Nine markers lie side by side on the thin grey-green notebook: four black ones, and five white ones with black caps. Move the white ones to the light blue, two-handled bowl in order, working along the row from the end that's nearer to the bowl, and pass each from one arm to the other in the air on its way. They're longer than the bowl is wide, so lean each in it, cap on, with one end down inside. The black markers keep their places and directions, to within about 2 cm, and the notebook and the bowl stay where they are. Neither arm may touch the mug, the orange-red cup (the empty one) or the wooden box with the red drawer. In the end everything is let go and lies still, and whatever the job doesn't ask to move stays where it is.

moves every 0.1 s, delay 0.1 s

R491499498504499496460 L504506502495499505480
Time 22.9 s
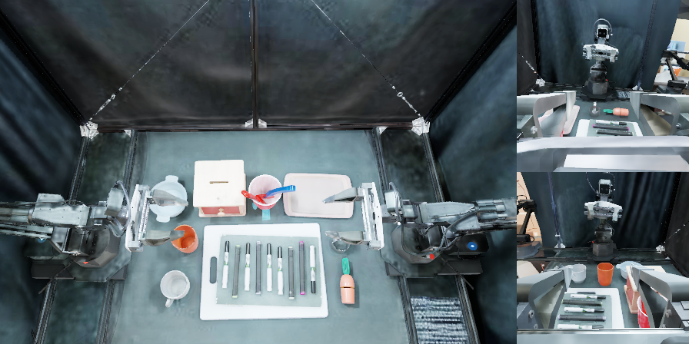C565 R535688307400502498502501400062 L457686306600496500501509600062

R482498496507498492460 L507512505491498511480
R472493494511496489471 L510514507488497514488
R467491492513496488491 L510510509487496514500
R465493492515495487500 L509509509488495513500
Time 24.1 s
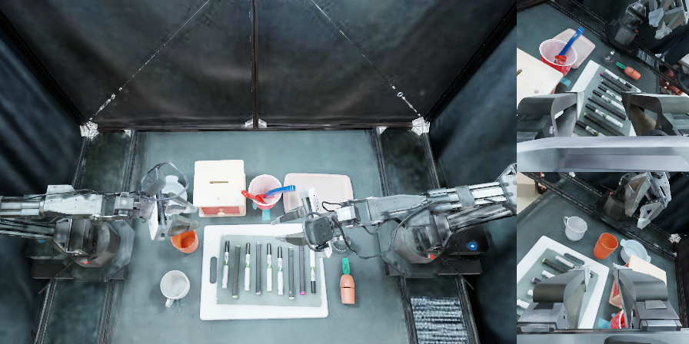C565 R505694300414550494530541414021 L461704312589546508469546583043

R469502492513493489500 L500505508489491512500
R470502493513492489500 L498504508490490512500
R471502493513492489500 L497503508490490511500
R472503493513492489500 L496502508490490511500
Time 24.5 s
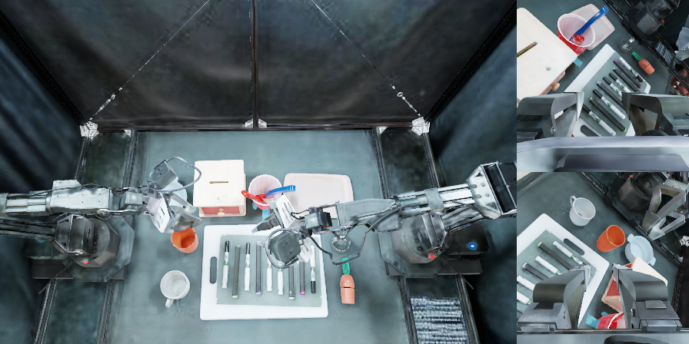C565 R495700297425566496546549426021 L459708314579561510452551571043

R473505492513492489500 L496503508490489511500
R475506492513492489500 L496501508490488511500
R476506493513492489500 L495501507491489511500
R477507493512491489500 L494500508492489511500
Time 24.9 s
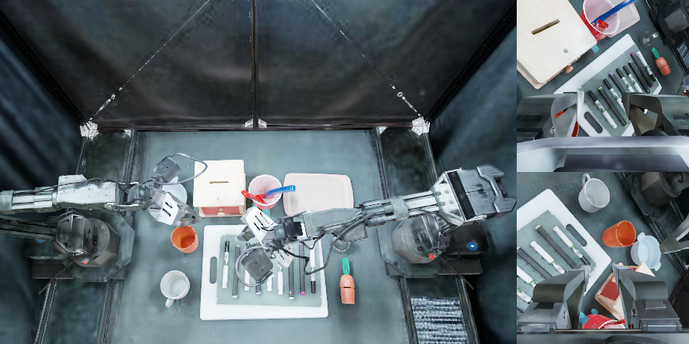C565 R486708295438578501563550440021 L457712316567574510435551556043

R478508493512491489500 L493499507492488511500
R480509493512492489500 L493499507492487511500
R481509493512492489500 L492498507492487511500
R483509492511491489500 L492497507492487511500
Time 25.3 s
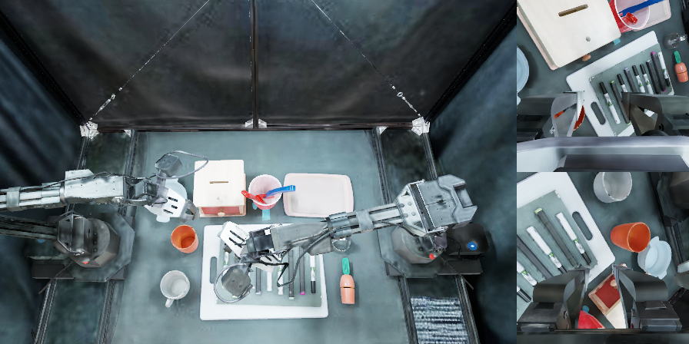C565 R479717293453588508578546456021 L454714317553584510420546538043

R485511493511491489500 L491497506492487512500
R487511493511491489500 L491496506493487511500
R488511492511491488500 L490494505494487511500
R491512492510491488500 L490494505494486511500
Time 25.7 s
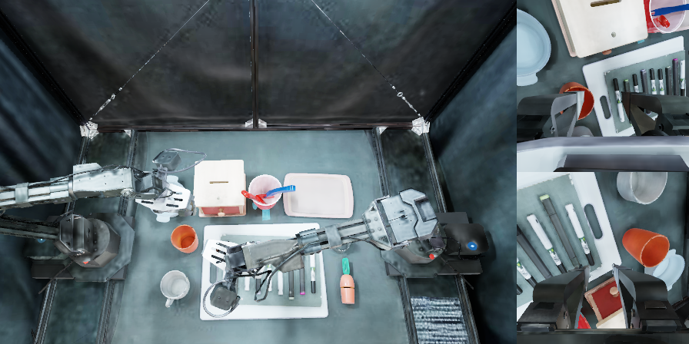C565 R474728290468593516590535473021 L450715319537592509408535520043

R492512492510491488500 L489494505494486512500
R495512492509491488500 L489494506495485512500
R496512492509492488500 L489493506495486511500
R497500494505495494500 L493493504497491507500
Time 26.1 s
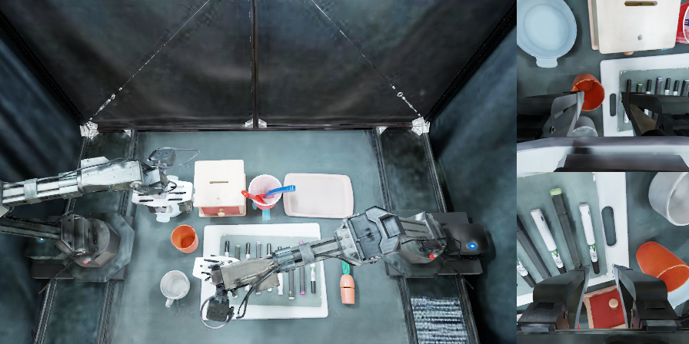C565 R473739288483595524597521487021 L446715320523597506403523502043

R497497495504496496500 L494492504498492506500
R496496495504496497500 L495491503498492505500
R496497495504495497500 L494492503498492506500
R497492494503496499500 L496492503499494504500
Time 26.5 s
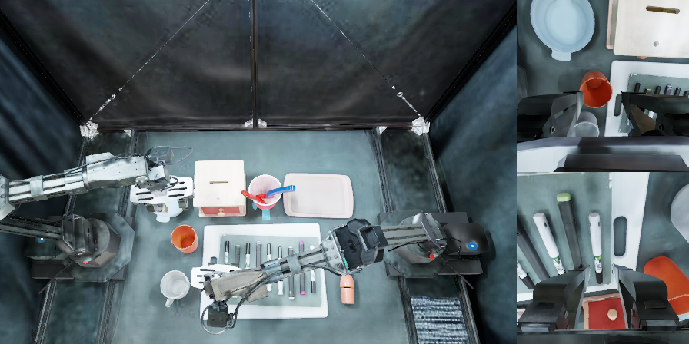C565 R473748287493595531600509495021 L443714320511599503401511489043

R497489496 L496493503499494504500
R496487498500499503500 L497493502499495503500
R496488499499500504500 L496493503499495503500
R496488499499500504500 L497492503500495503500
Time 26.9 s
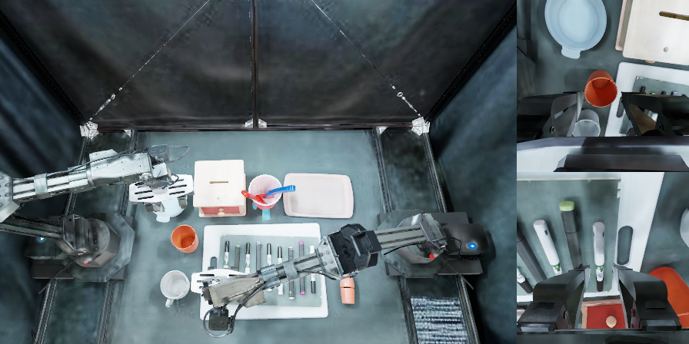C565 R473751285496594533600505498021 L441714321505600502402505482043

R497489500500500503500 L497492502500495503500
R498490499500500503500 L497493502500495503500
R498488500500501503500 L498493502500496502500
R499486499499501503500 L499494502
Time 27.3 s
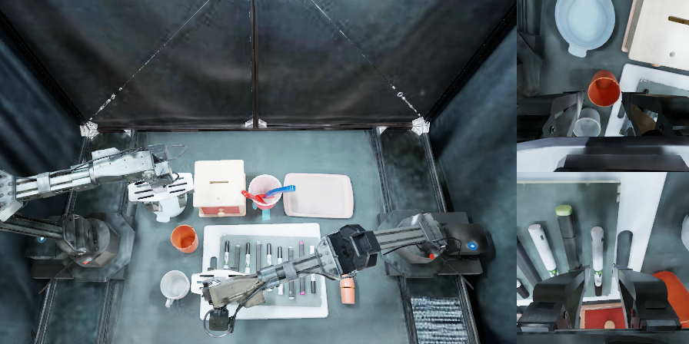C565 R473754285495594533600506499021 L440713321500600501403500477043

R498484500499501503500 L500494503
R498482500499501504500 L500494503
R498480499499501504500 L500494502
R498479500499501504500 L501495502
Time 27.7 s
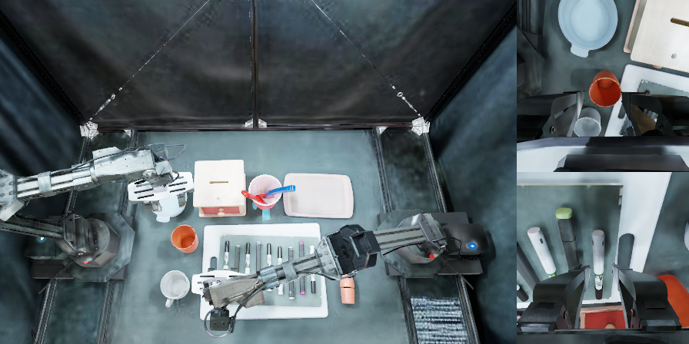C565 R473755285495594533600505499021 L440713321499600500403499476043

R497478500500501504500 L500497501
R498482500500501503500 L500498501
R498489500 L500498501
R498494498
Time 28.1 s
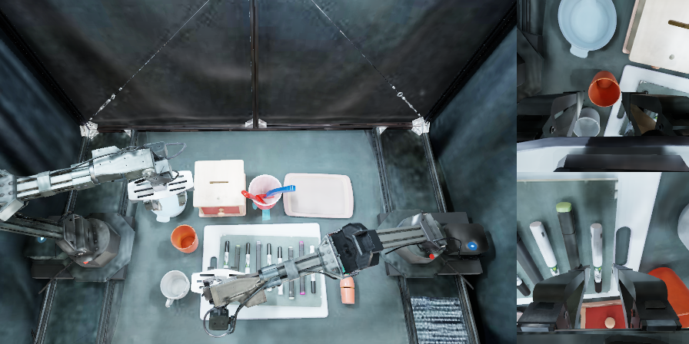C565 R473751286494594532600507498021 L440712321499600501403500475043

R498495499
R498496499
R499498499
hold
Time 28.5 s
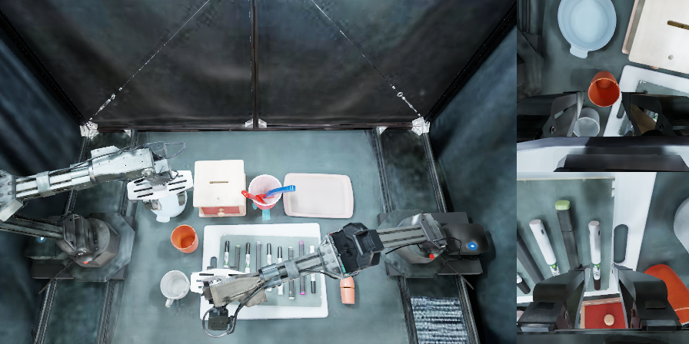C565 R472750286493594532600508498021 L440712321500600501403500475043

hold
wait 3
R501504501
R502508501500500498500
R502509502
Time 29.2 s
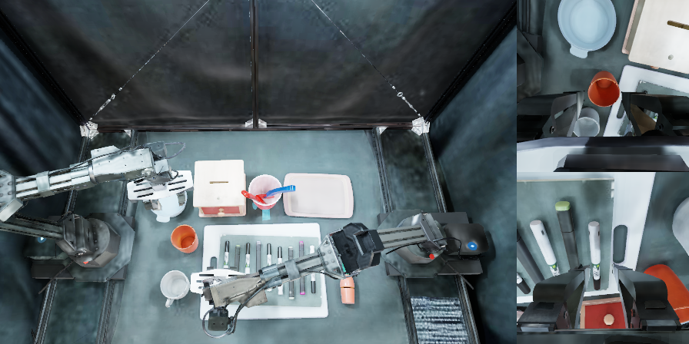C565 R472750285492594532600509498021 L440712321500600501403500475043

R503512503501500497500
R503514503501500497500
R503516504501500496500
R503518504501500496500
R503521505501500496500
R502519506501500496500
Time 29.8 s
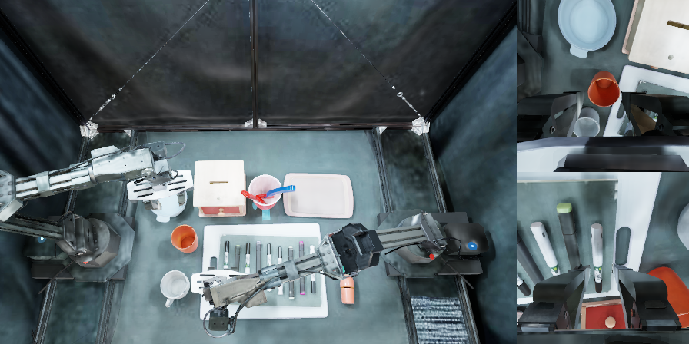C565 R473752285494594533600507498021 L440712321500600501403500475043

R503520505501500496500
R503521505501500496500
R503520506501500496500
R504522506501500495500
